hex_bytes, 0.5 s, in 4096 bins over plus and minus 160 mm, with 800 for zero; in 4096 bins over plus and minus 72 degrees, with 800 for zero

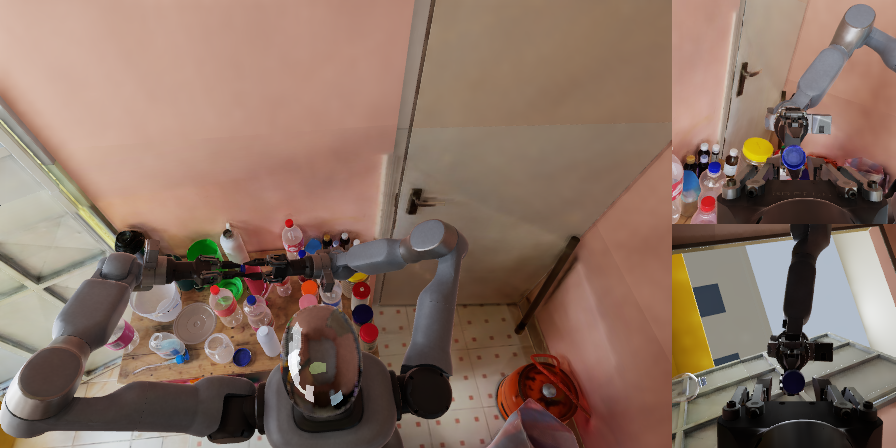R -274 976 506, -91 -35 -22, 27 -91 33, 44. L -290 971 504, 90 39 20, 32 -25 -92, 29. Camera 1407, -2 83 56, 100 2 0

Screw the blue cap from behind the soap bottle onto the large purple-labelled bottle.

80580A81B8038037FE914800800800800800800E34
